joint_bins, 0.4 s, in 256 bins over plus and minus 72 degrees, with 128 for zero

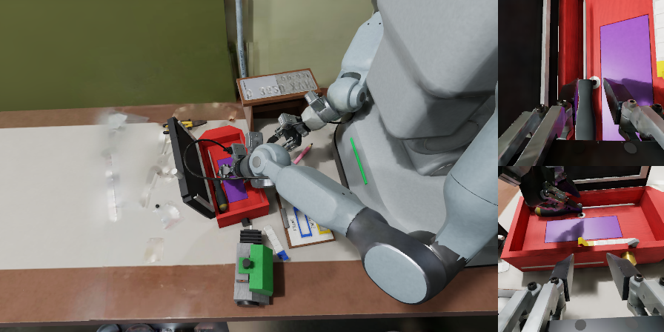R joints -89 55 -15 108 29 -5 38, 283 -109 142, 75 13 -65, 17 -99 0, 40. L joints 43 -68 34 -84 13 34 17, 434 -65 95, 45 -42 -79, -89 -18 -41, 29. Camera 379 439 911, -3 -54 -84, -100 8 -1

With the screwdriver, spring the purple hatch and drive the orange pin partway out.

128 128 128 128 128 128 128 101 125 125 127 139 125 120 132 74
